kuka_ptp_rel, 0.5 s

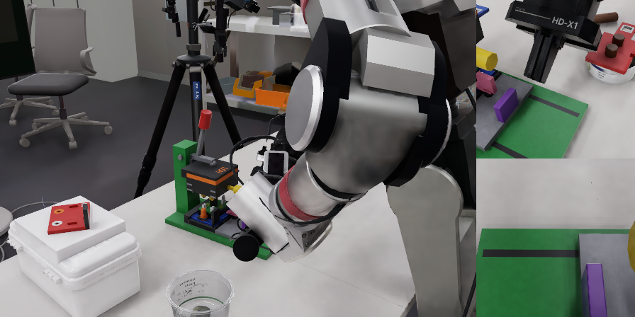R joints -25 -29 38 -80 99 -50 2, 228 -4 70, -6 77 -64, 100 8 0, 0. L joints 27 45 -25 -110 138 27 -131, 112 139 159, 49 -77 -42, -84 -54 0, 61. Camera -308 795 590, 56 -73 -39, -79 -61 0

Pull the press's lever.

R: PTP_REL {A1 17.81, A2 7.07, A3 -20.46, A4 -0.56, A5 -19.99, A6 4.24, A7 3.43}
R: GRIP(0.4)
L: GRIP(61.0)
